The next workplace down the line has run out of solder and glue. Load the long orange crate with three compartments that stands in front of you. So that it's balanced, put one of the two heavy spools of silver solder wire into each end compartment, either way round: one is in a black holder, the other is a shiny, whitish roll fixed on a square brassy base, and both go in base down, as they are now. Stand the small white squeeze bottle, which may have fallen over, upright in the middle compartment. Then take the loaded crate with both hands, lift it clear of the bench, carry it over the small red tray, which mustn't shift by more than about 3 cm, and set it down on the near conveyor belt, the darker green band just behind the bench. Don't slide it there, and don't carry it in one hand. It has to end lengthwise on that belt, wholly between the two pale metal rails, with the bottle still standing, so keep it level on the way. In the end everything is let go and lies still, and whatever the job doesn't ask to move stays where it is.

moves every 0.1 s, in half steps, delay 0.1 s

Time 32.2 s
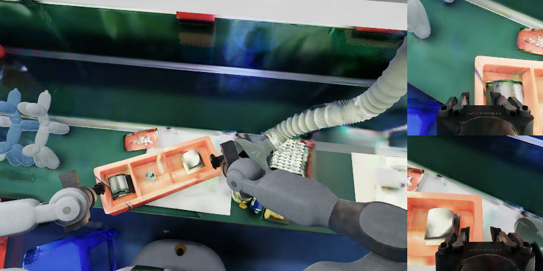C568 R513751333479584551593500538037e591638253 L404752300486591538593498538037e331649254

R495582512 L497576488509500507500
R497566510 L496560494
R497542508 L494540502
R498530506 L494528502
R498518504500498500469 L496516502500500500470
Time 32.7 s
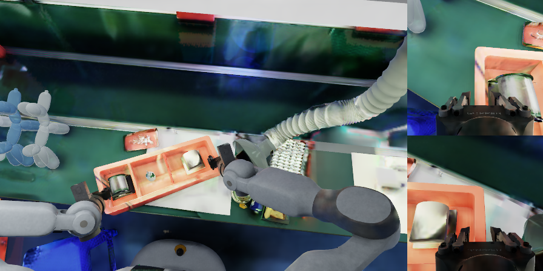C568 R511765337479584550592500538037e587645261 L403766300483588544593499538037e337651266

R500510502500498500469 L496510500500500500470
R500506500500500498478 L496504500500500500479
R502504500500500498489 L498502500498500500489
R502504500500500498489 L498502500498500500489
R504504500500500500489 L498502500500500500489
